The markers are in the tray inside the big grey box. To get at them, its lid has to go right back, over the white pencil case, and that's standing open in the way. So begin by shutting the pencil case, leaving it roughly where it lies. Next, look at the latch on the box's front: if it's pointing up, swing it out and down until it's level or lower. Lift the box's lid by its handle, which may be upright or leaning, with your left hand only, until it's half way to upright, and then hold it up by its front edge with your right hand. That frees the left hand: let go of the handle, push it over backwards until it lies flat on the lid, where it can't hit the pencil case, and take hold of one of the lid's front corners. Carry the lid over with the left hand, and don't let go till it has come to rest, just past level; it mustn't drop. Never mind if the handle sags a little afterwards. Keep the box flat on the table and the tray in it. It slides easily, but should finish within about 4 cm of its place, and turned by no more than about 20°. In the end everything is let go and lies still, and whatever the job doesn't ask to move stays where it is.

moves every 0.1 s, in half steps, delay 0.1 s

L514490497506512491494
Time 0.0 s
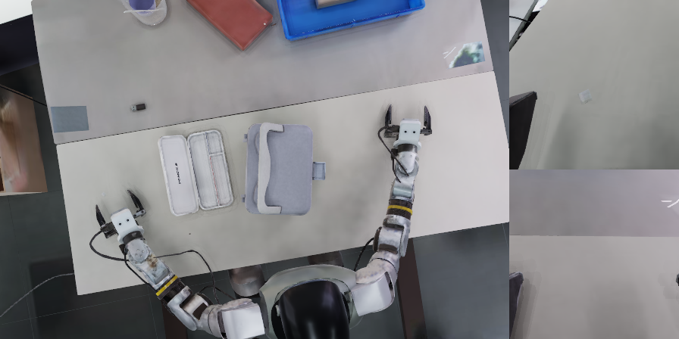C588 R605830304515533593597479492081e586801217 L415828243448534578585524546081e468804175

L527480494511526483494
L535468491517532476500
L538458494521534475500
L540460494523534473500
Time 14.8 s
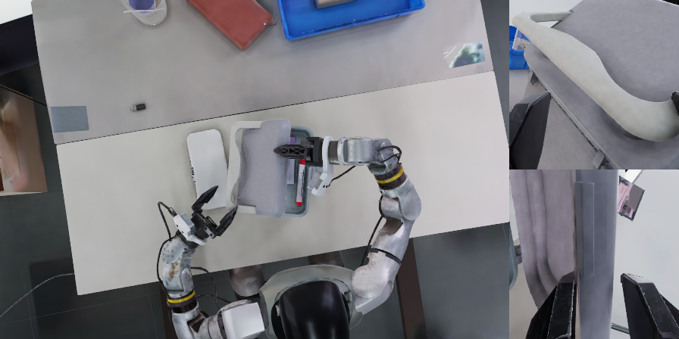C588 R514770269409541505459409504020e583772240 L489787242562483577567459437065e468801166

L514526499506494519500
L511502483515498523500
L503482467525498530500
L512470450532498534500
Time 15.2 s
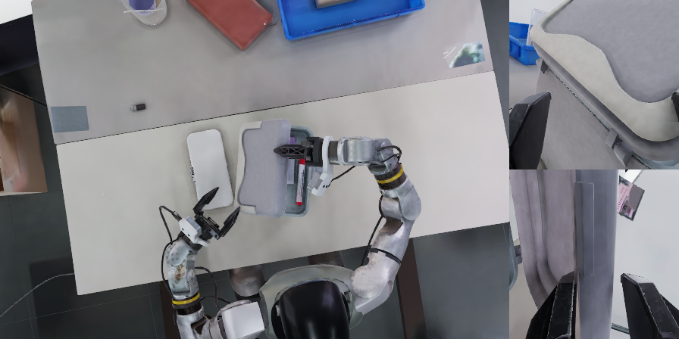C588 R514770269409541505459409504020e583772240 L490791240561486578573470438065e471802163

L525466446534498536500
L538466449536498535500
L540466455536500535500
L541466469534498536500
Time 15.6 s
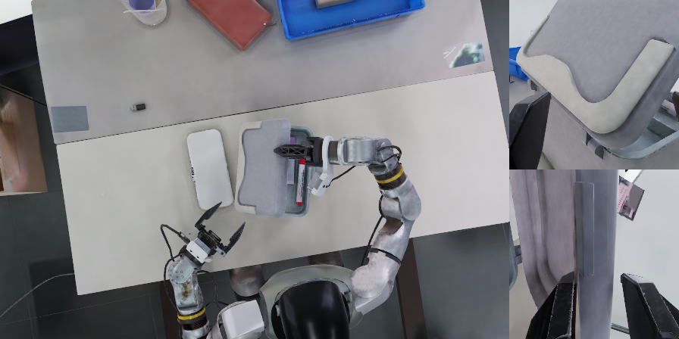C588 R514770269409541505459409504020e583772240 L493787233562484577577491437065e474800156

L543466481532498536500
L544466487532498536500
L543468489532498534500
L545470489532498534500
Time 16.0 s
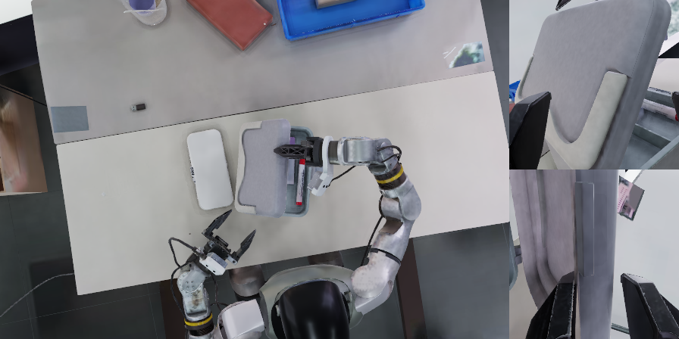C588 R514770269409541505459409504020e583772240 L500781228564482574576523440065e477800153

L545470489531498532500e492496500
L550468496529500531500e482496510
L556468503526500529500
L550476514518500519500
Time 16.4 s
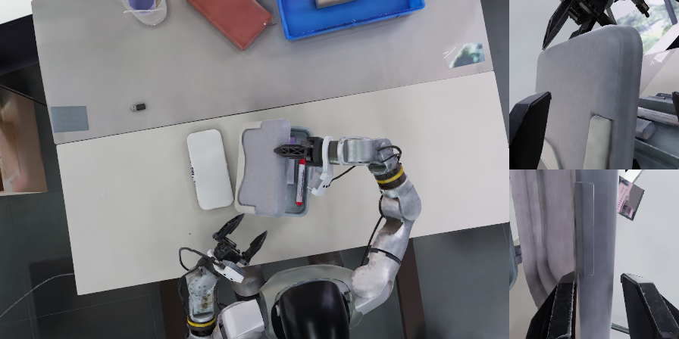C588 R514770269409541505459409504020e583772240 L506776228567482572571547447065e474799154

L541490518508500509500
L530490516
L525494513
L520494510
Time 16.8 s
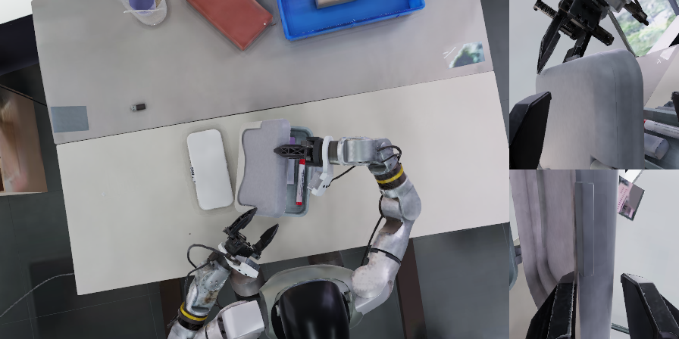C588 R514770269409541505459409504020e583772240 L512775232567483572567555450065e463792160

L518496508
L518496507
L518496507e479480529
L519498504
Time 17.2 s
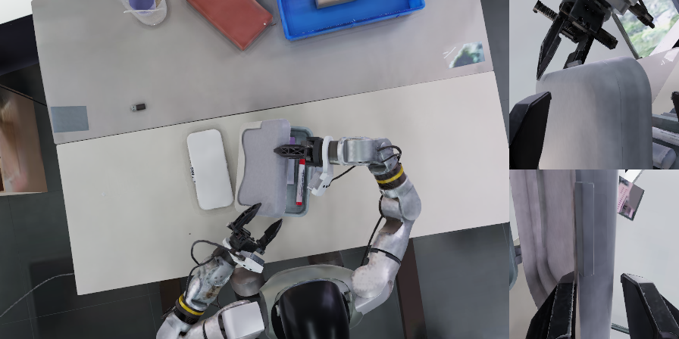C588 R514770269409541505459409504020e583772240 L514774234567482572567555451065e458789165

L512498500
L507498496
L507498494
L507496494
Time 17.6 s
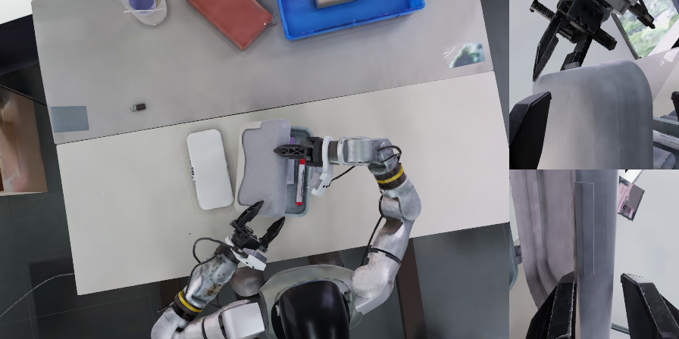C588 R514770269409541505459409504020e583772240 L515774235567483573568554451065e456787167

L507496494
L507496494
L507496494
L507496494
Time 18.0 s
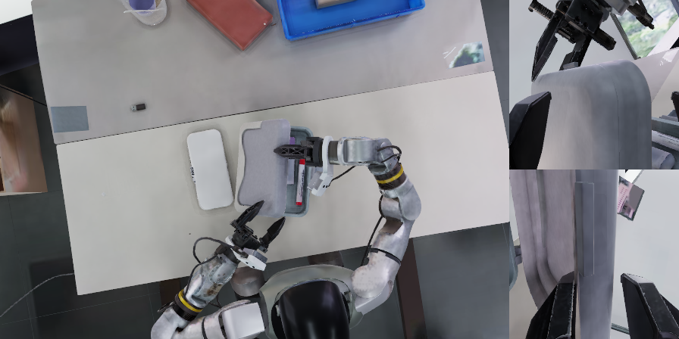C588 R514770269409541505459409504020e583772240 L516774235567483572568554450065e456787167

L505496495
L505494495
L505494495
L505494495
L505494495
L505494495
L505496493
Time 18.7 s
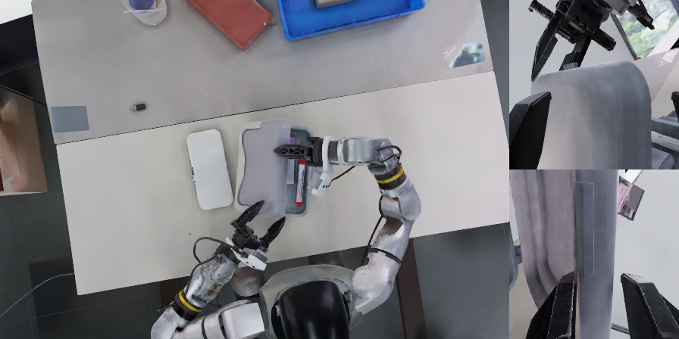C588 R514770269409541505459409504020e583772240 L516774235567482572568554450065e456787168

L505496493
L505496493
L505496495
L505496495
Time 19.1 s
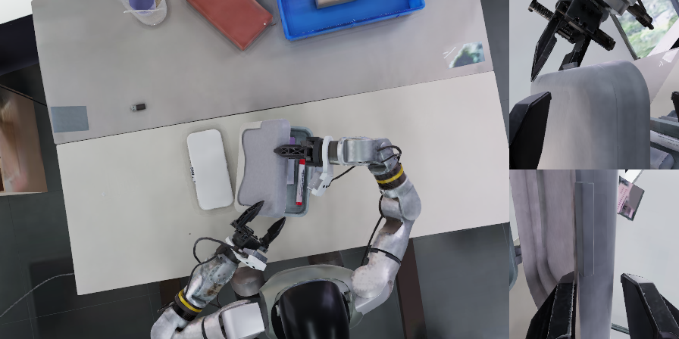C588 R514770269409541505459409504020e583772240 L516774235567482572568554450065e456787167

L505496495
L505496495
L505496495
L505496495
L505496495
L505496495
L506500499500502500465
L509504502500502500465
L507504503500502500478
L504506501
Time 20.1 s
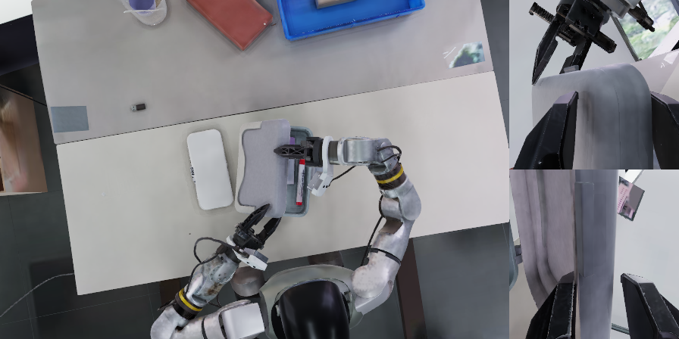C588 R514770269409541505459409504020e583772240 L516774236567481572568554451034e456787168

L502506500
L502506500
L502506500
L502506500
L502506500
L500506500
R500500500500500500540 L500506500498500502495
R500498500500500500540 L500506500498500502508
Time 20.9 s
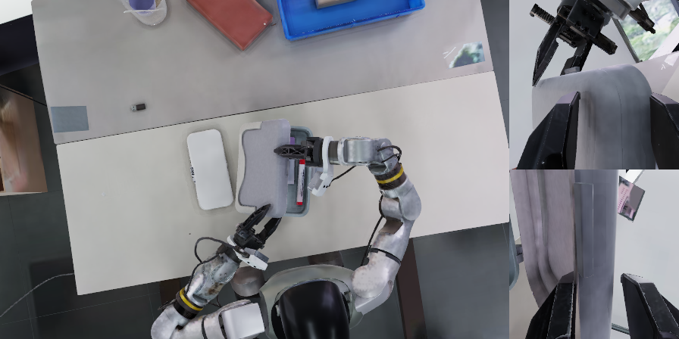C588 R515771269409541505459409504026e583772240 L517774235568482571567554450033e456788169

R500496500500502502533 L495502505
R500496500500502502513 L495500505
R500496502 L495500505
R503496505 L495500505
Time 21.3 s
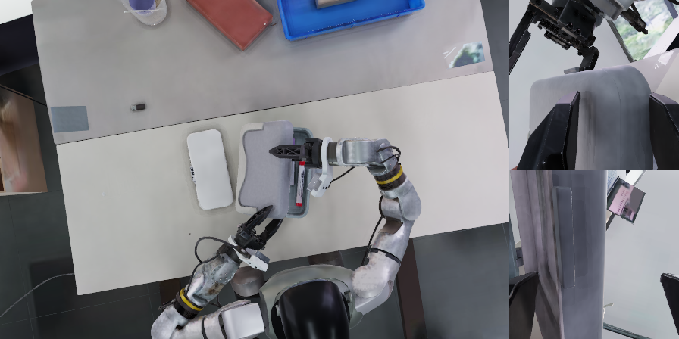C588 R514771268409541504459409504064e583772239 L517775235568482571567555449033e456788168

R503496505 L495500503
hold
R526486499
R551476498
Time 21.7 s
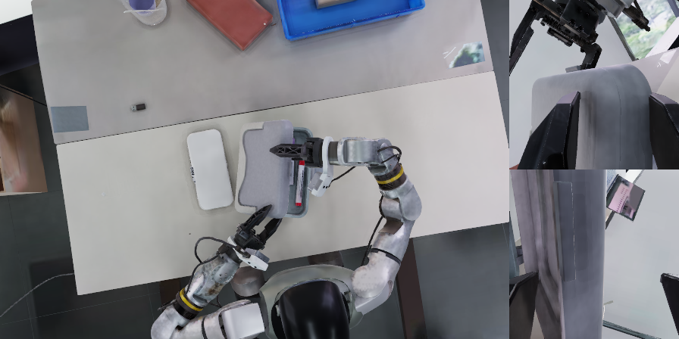C588 R515771269409541505459409504064e584772239 L517775235568482572567554450033e456787168

R564470495495502503500
R562474495489504506500
R551484498482510510500 L490494502500500490500
R539490500480512512500 L480490502498500482500e498492490
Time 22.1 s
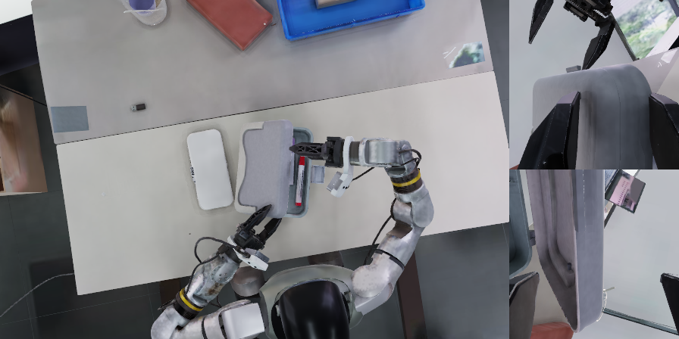C588 R526766269409541508460409507064e590770236 L517775235567482572567555450032e456787168

R531496500478514513500 L462482506497498466500e503494483
R529494502480514512500 L439488519491492459508
R516494501486510509500 L419498533489484455500
R506494499493504506500 L413504534487480456500
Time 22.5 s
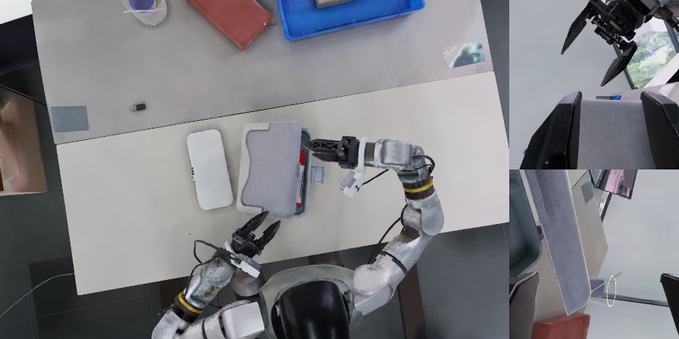C588 R532766270408537512466408521064e594770233 L514768232565468569575541448031e457787165

L411510533485480456508
L411516533483480457500
L408522531481480457500
L408528531481480457508
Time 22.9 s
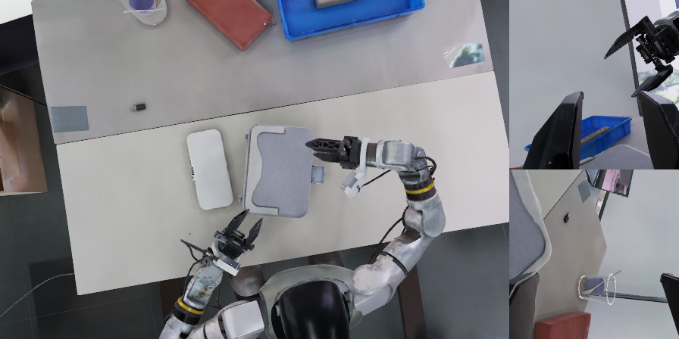C588 R532765270407536512467408522064e595770232 L506765233553456573584520450029e460789161

L408534529479480457500
L410538527478480455500
L412544527477482456508
L413548524477484456500e506500491
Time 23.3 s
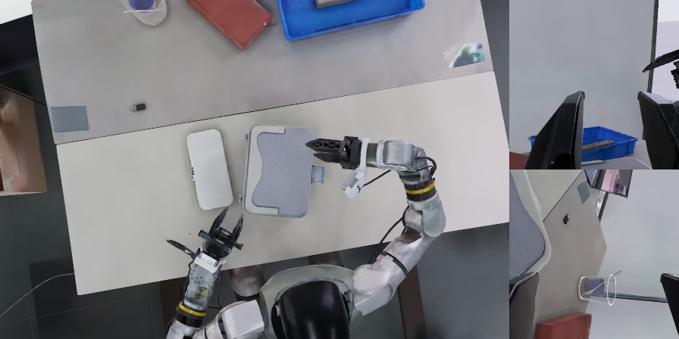C588 R532765270407535512468408523064e595770232 L494765235534449579589489455028e463790158

L415556524475486456500
L417562521475486456508
L419566521475486456500
L420572519473486457500
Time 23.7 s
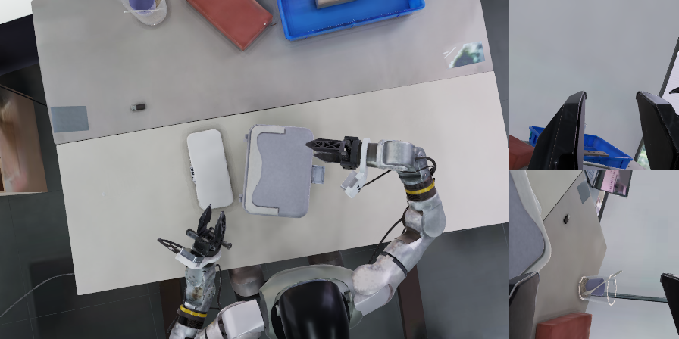C588 R532765270407535512468408523064e595770232 L484767236518449584583462459026e464791156

L424576518473488457508
L428580515473488457500
L431584514473490459500
L435588513471492459508
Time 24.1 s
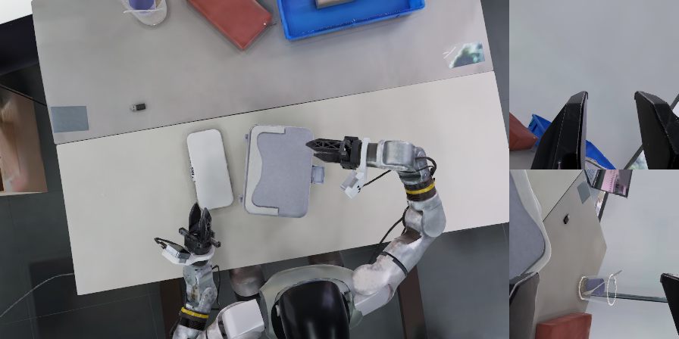C588 R532765270407535512468408523064e595770232 L476772238505453588571440464024e465791155

L439590511471492459500
L442592508471492457500
L448594507475494456508
L452596506478494455500e529526494
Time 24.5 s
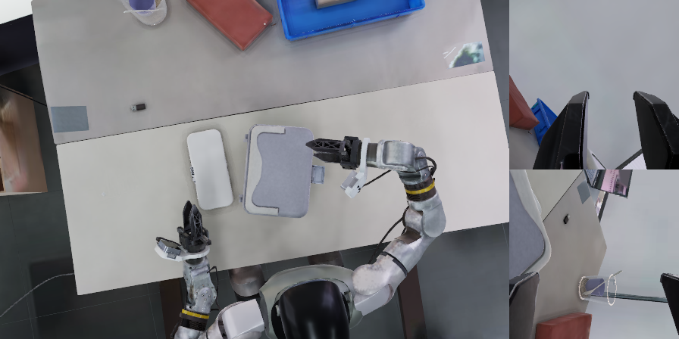C588 R532765270407535512468408523064e595770232 L469781239493463593550418471023e467792154

L456598503480494455500e540536494
L460596502483494457508
L465594501483496459500
L469594500484494461500
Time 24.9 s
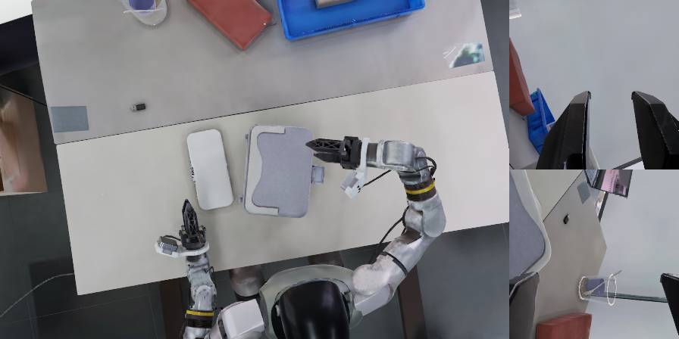C588 R532765270407535512468408523064e595770232 L465790240485470594524406474021e473797153

L475578497484494473508
L479574498483496477500
L483572497483496477500e544524507
L483572497485496475508
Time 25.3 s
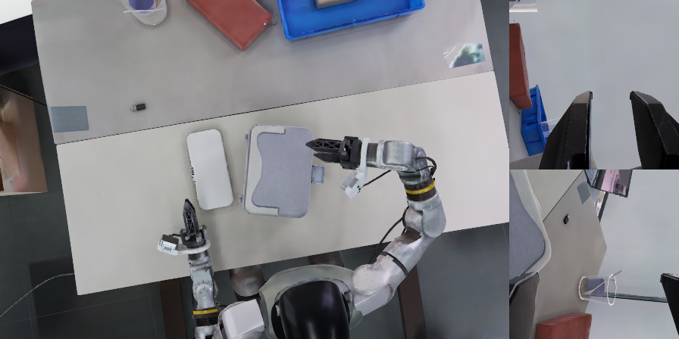C588 R532765270407535512468408523064e595770232 L464797240480475595507403476019e480802154

L485568497484498481500
L487562497485498485500
L487562497486496482508
L489562496486496480500e531514510
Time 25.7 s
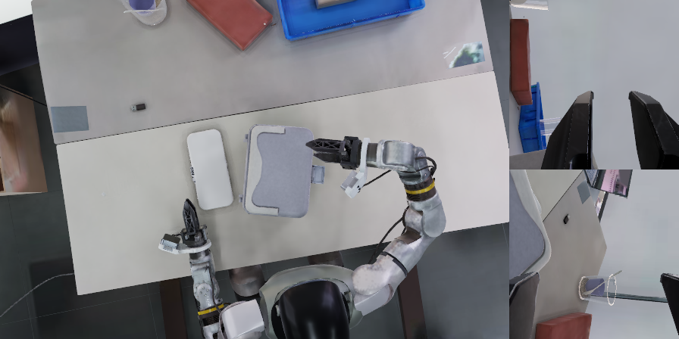C588 R532765270407535512468408523064e595770232 L463800240478478595498403477018e486805155

L491564496486496480500
L493562495484498483508
L493556497485498489500
L493550497488498490500e513506505
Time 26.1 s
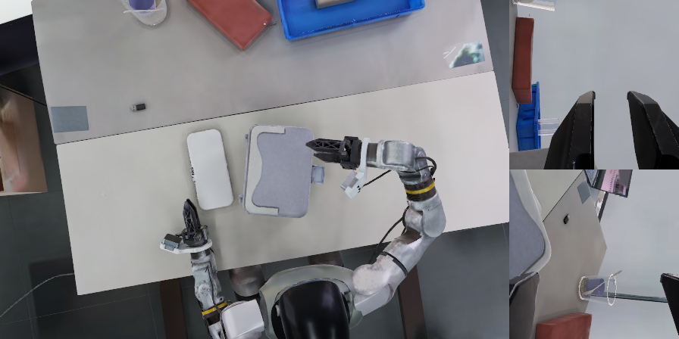C588 R532765270407535512468408523064e595770232 L463803240477480595492403478016e490807156

L491548498488496492508
L493548497486496493500
L493548497486498493500
L495546497486498493508
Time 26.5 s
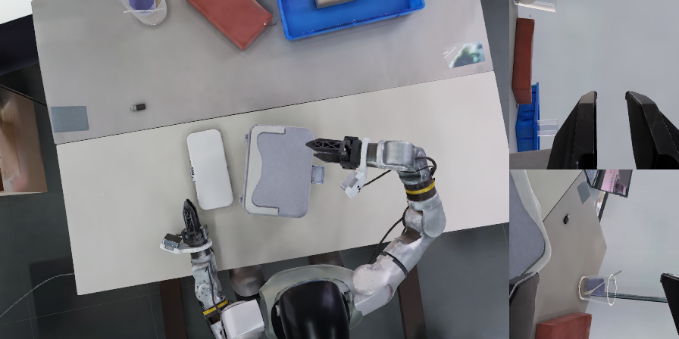C588 R532765270407535512468408523064e595770232 L463804240476481595491403478015e491807157

L495538497489498494500
L500524498493500495500
L500516500495500497508
L500508500
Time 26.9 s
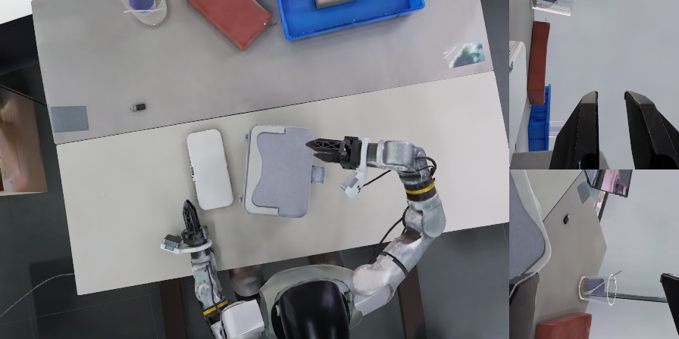C588 R532765270407535512468408523064e595770232 L462808240475485596489402482013e491807157

hold
L500500500500500500508
hold
L515494501500508512540
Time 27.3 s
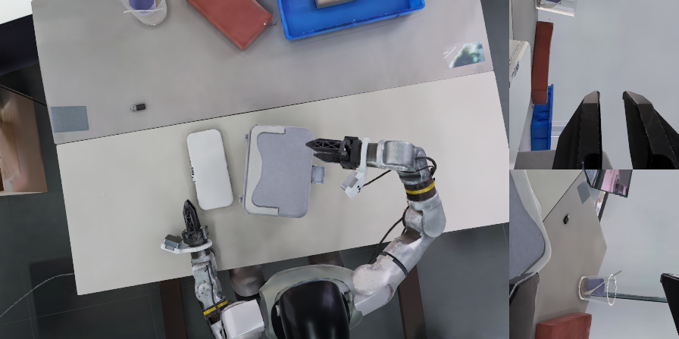C588 R532765270407535512468408523064e595770232 L462809240475486596488402483011e491807156

L527488501501518524540
L537482502499524537540
L539480502500526539532e492498500
L541478502502524538520e496500501
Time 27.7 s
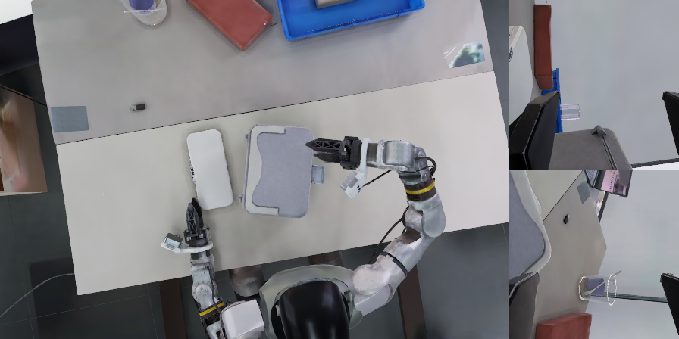C588 R532765270407535512468408523064e595770232 L466807240487484598500401484062e488806156

L539476500502524538507
L537474501500524541500
L537474501502524540500
L537476501502524540500
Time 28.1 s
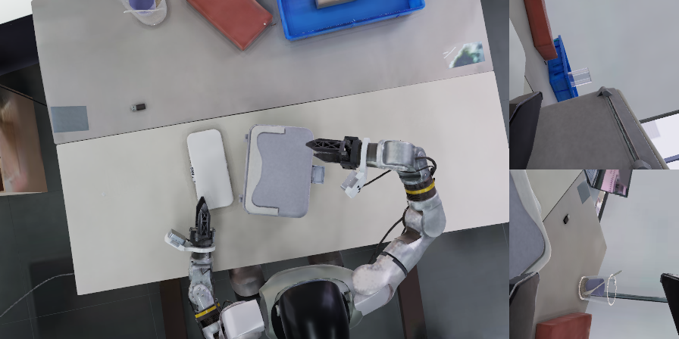C588 R532765270407535512468408523064e595770232 L474804240506484598519403483075e486805155

L537478501502524538500
L537476501502526538500
L537476501502526538500
L537476501502524540500
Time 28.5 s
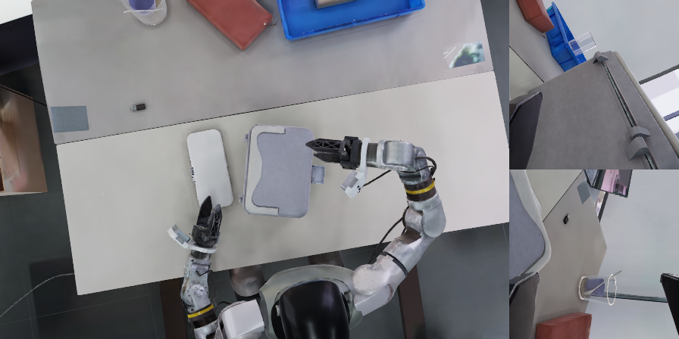C588 R532765270407535512468408523064e595770232 L481801240525488596538410479075e481803155

L535474501504524540500
L535476501504524540500
L533476501502524538500
L533478501502522538500
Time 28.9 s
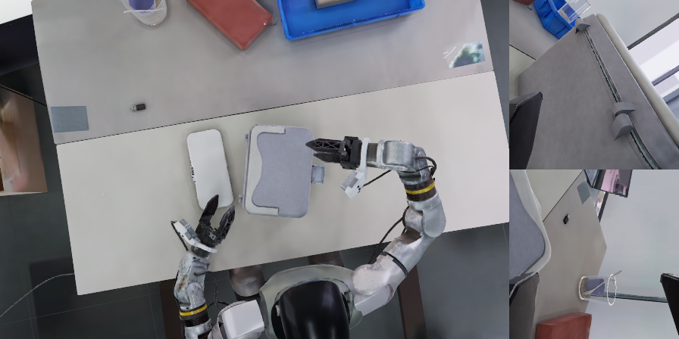C588 R532765270407535512468408523064e595770232 L488798240542495591553421471075e474801156

L533476501502522538500
L533478501502522538500
L531478502502522538500
L529478500503522536500
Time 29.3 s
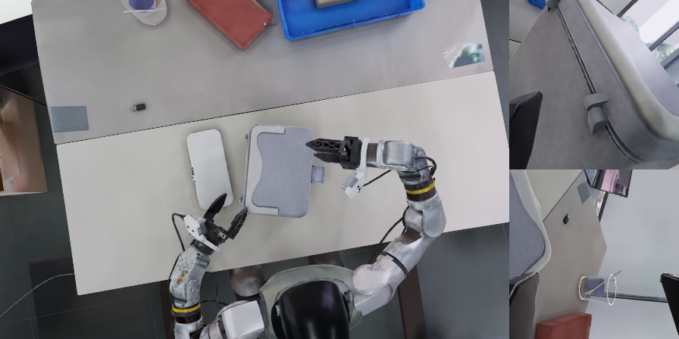C588 R532765270407535512468408523064e595770232 L495796240555506583565434462075e468798160

L525480501502518530500
L518482500503514524500
L511486502503508514500
L509488502502506510500
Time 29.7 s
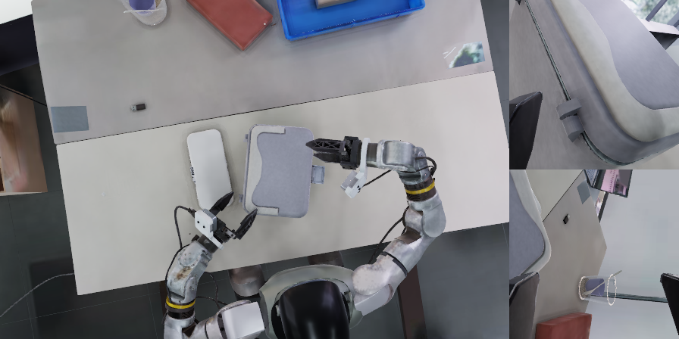C588 R532765270407535512468408523064e595770232 L499794240562516577571447454075e462794164

L509486502502508512500
L513486501501510514500
L513486501501510514500
L511488502500508512500
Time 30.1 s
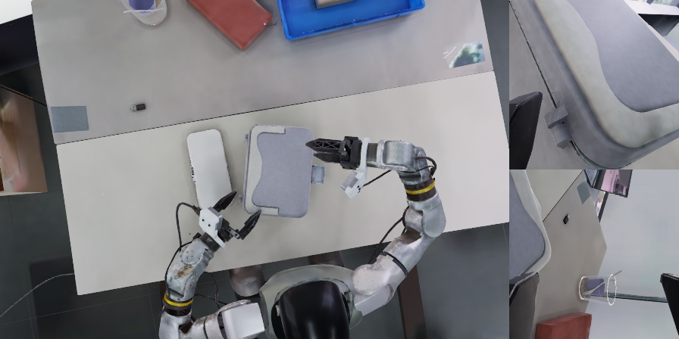C588 R532765270407535512468408523064e595770232 L502793240565521573572452450075e459792167

L504490501502504508500
L500492502
L496492503
L495492505
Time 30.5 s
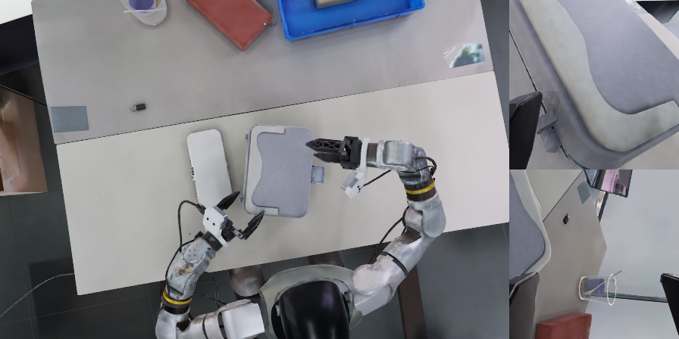C588 R532765270407535512468408523064e595770232 L503792239566524571573456448075e458791169

L495492505
L495492505
L495494503
L495494503
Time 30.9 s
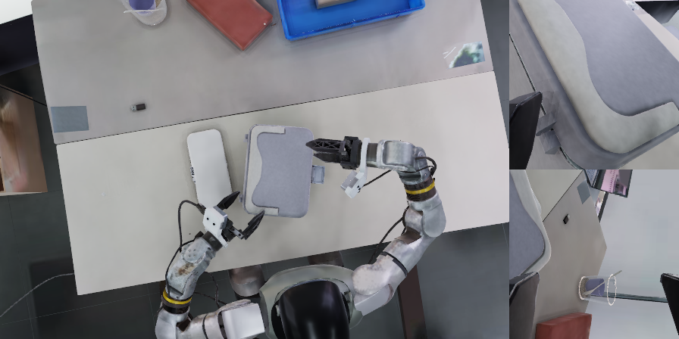C588 R532765270407535512468408523064e595770232 L503792239566524571573456447075e458791169

L496496503
hold
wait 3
L507500496
L515500493
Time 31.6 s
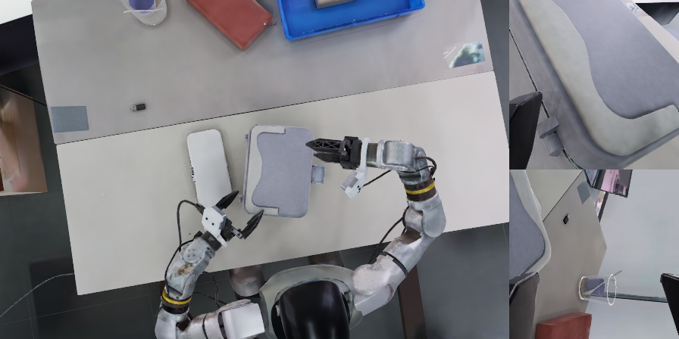C588 R532765270407535512468408523064e595770232 L503791240566524572573456448075e458791169

L525500493
L531502492
L525496495
L517490494
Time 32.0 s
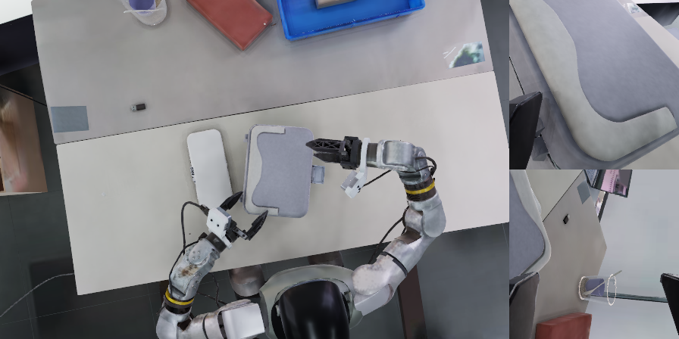C588 R532765270407535512468408523064e595770232 L506791239565524572574457448075e458792170

L511484496502504498500
L509482494504504497500
L509478496509506496500
L513476493513506495500
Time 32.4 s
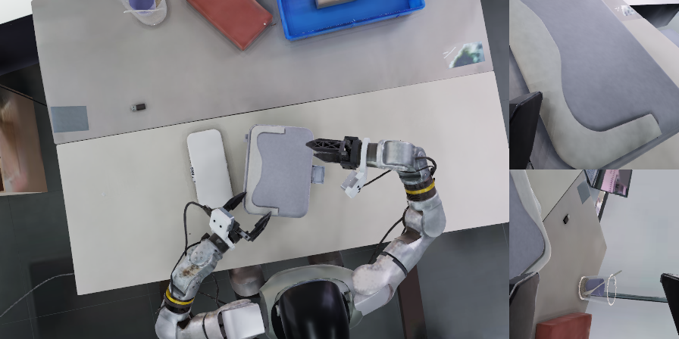C588 R532765270407535512468408523064e595770232 L507789239566522571572456446075e458792171

L515476495517506492500
L513480495519506494500
L515486495519506494500
L519492494520506496500
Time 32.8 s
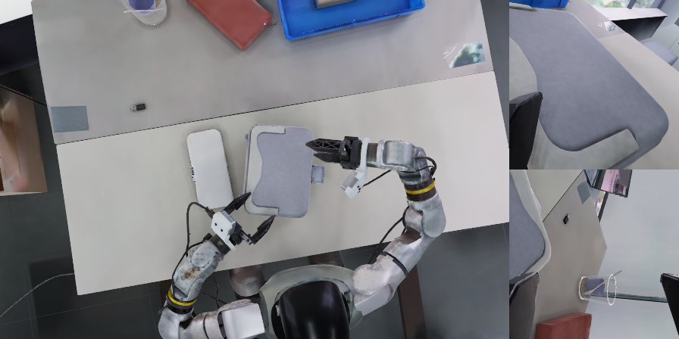C588 R532765270407535512468408523064e595770232 L509784238570512570568458439075e459794170

L517498494514504497500
L515506495508504498500
L515510495506504499500
L519510494506504499500
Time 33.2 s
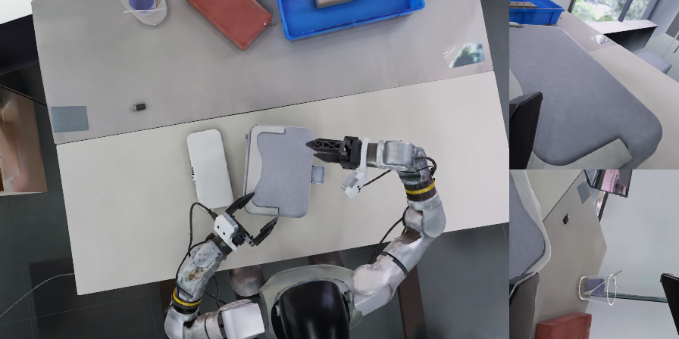C588 R532765270407535512468408523064e595770232 L511784237572504570566462435075e462797169

L521512494506504499500
L519510494506504499500
L513508495
L509504496
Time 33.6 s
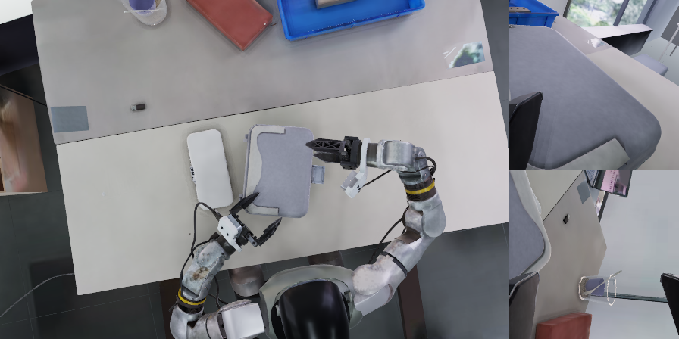C588 R532765270407535512468408523064e595770232 L513785237572501569564463433075e465799169

L507502496e495494497
L505502497e495494497
L505502497
L504502497
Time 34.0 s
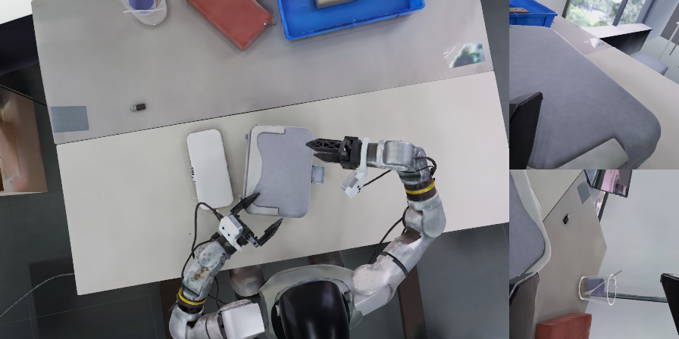C588 R532765270407535512468408523064e595770232 L514785237573501568564464432075e464799169

L504502497
hold
hold
hold
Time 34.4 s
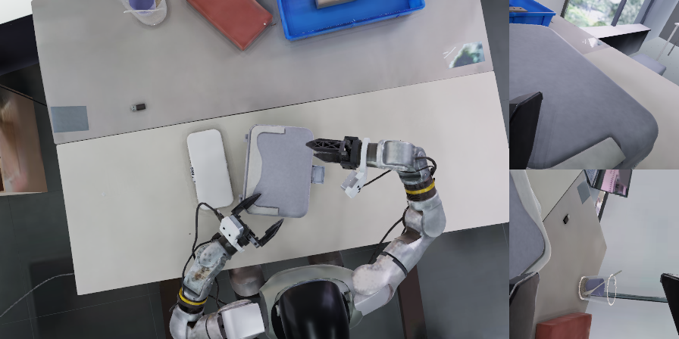C588 R532765270407535512468408523064e595770232 L514786236573501568564463432075e464799168

hold
L486498503491496498500
L475496505481494498500
L465492507474494495500
L461490510474492493500
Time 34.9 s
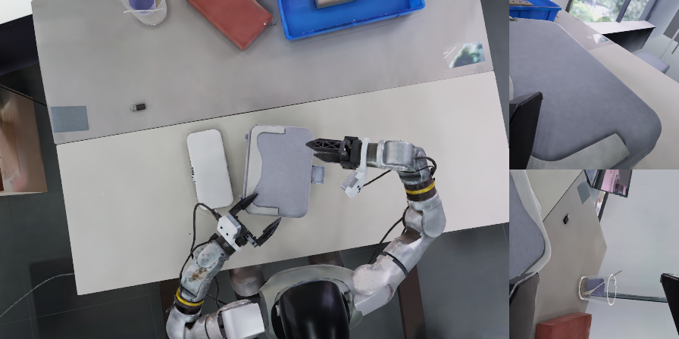C588 R532765270407535512468408523064e595770232 L512786237572505570565460436075e462796168

L461490510474490491500
L461490510476490491500
L469502508478492490500
L475514509480492492500
